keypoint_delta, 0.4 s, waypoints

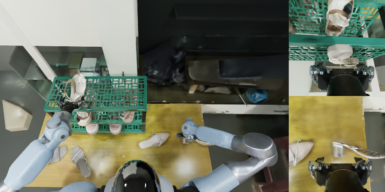R 313 1234 354, 15 98 11, 99 -15 -9, 102. L -403 879 498, -8 47 88, -100 0 -9, 103. Camera 1361, 1 87 49, 100 -1 0

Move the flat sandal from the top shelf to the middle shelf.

R500500500495501500504499500 L502522508494501498503501500
